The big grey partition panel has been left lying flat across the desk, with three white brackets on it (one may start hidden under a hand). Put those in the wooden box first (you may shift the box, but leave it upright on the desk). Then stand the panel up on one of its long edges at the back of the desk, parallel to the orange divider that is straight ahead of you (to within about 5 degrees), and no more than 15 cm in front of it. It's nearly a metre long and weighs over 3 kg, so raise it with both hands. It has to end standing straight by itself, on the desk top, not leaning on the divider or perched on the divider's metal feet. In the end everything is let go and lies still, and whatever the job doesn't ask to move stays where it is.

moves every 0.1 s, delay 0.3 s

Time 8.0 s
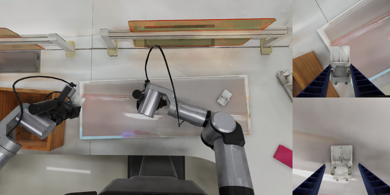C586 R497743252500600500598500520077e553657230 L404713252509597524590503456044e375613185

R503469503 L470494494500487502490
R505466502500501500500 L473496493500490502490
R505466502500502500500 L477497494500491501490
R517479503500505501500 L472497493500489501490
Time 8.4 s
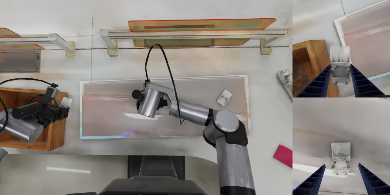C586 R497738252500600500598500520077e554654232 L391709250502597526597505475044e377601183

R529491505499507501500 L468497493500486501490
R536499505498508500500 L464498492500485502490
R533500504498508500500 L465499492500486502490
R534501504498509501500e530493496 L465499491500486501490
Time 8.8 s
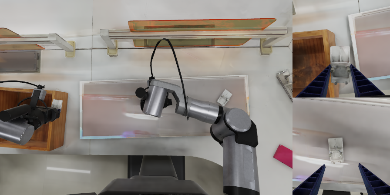C586 R503727253500600499599500514077e561650234 L380708247497597526599505491044e380594184

R533501504499509501500e530492494 L465498492500486501490
R535502505499508500500 L464498492500486502490
R533502503498508501500 L465499492500486502490
R534501505498509500500 L465499492500486501490
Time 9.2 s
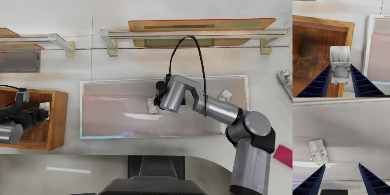C586 R518727255499600497600501501077e574649232 L366708244491597524599506513044e380592184

R533501505498508500500 L466499492500485501490
R534501505499508501500 L465500492501485502490
R535502505499509501500 L466500492501486501490
R534502504498509500500 L466502491500486501490
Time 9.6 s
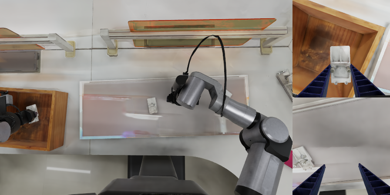C586 R534728257498600495599501488077e586646227 L350708240483596521593508536044e379595183

R534501505498509500500 L466503492500486501490
R534501506499509500500 L469508494500487501490
R535502506499509500500 L470512496501488501490
R534502505498509501500 L477519499502490501490
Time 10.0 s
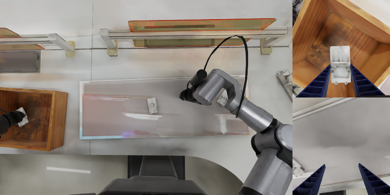C586 R549729259497600493597501475077e594644222 L336709236478596517583509554044e377601182

R535501505498509501500 L481523500501492501490
R535501505499509500500e510501490 L489527501501495500490
R535501505499509500500e508502491 L493529503501497500490
R535502505498509501500 L497531503
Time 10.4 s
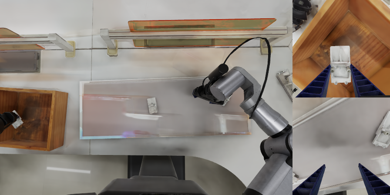C586 R562729260496600491594501465077e599643219 L326717233475596513575511565044e375612182

R535501506498509500500 L499531503
R521501504499506500500 L499516503
R517500503500505500500 L499514503
R519501503499505501500 L498517503
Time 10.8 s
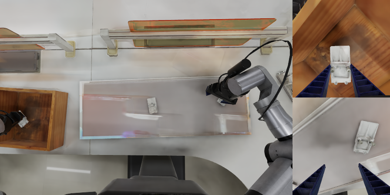C586 R576730262494599490589501454077e603642215 L324730233474596513573511568044e375626183

R522501503499505500500 L501520502
R513500502500504500500 L499509503
R508499502500503501500 L499507503
R509500502 L499509503
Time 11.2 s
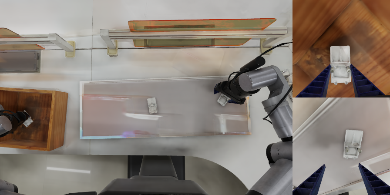C586 R585731263493599489585500447077e604642215 L324738233474596512573510568044e376634185

R509500502499502500500 L500510503
R506499502499502500500 L499506503
R504499501500502500500 L499504503
R503500501 L500504503
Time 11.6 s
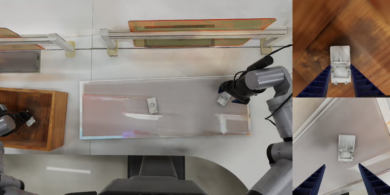C586 R590731264493599489583500444077e604641215 L324743233474596513572510568044e378638186

R504500501 L500505503
R504500501500502501500 L499505502
R503499502 L499504502
R502500501 L500501503501500501518
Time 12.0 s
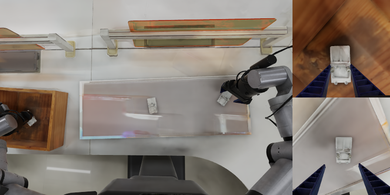C586 R592731264493599489582499442077e604641215 L324745233474596513572510568044e379641187

L501500503501500500518
R498499501 L502500501500500499515
R498499501
L501499503
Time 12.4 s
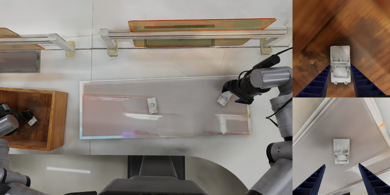C586 R594731264492599489581500441077e604641215 L324747234474596513572510568052e379642188

L500500502
L500500502
hold
hold
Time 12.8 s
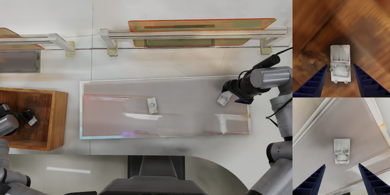C586 R593731264492599489581500441077e604641215 L324747234474596513572510568061e380642188

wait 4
L500489500
L500477500
L499461499
L501452498
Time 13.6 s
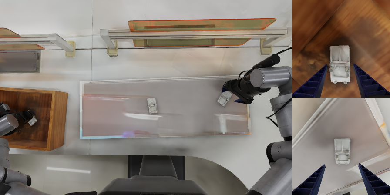C586 R593731265492599489581500441077e603641215 L324746234474596513572510569061e379641188

L504447499
L508449499499502500500
L522458501498504500500
L534465502498504499500
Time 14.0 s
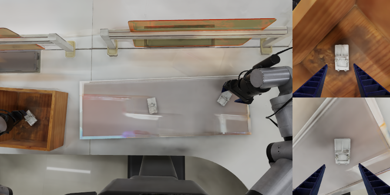C586 R593731265492599489581500441077e603641215 L324728235474596514571509569061e375627183

L540481502498505498500
L536493500498504499500
L537501500497504498500
L536502500497504499500
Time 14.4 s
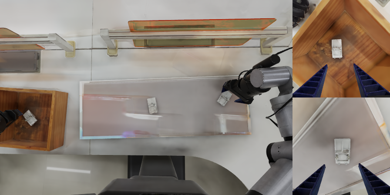C586 R593731265492599489581500441077e603641215 L333711236475596514574509567061e376606182

L537502503499504499500
L537501504499505498500
L537502502498504498500
L536501503498504499500
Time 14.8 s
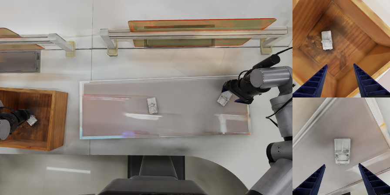C586 R593731265492599489581500441077e603641215 L348710237477597513577510563061e378599183

L537501505499504498500
L538502505499504498500
L538502505499504498500
L539501506499504498500
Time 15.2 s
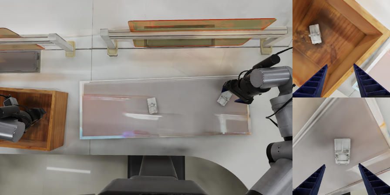C586 R593731265492599489581500441077e603641215 L364711238480597512580509559061e378598184

L537502505499504498517
L538502506499504498517
L537503505499504498509
L538503507500504498500
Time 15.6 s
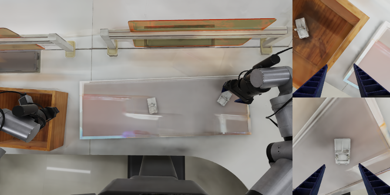C586 R593731265492599489581500441077e603641215 L377712239482598510583509555065e376604183

L537504505499504499500
L538505504499504498500
L537505505499504498500
L536506505499504498500
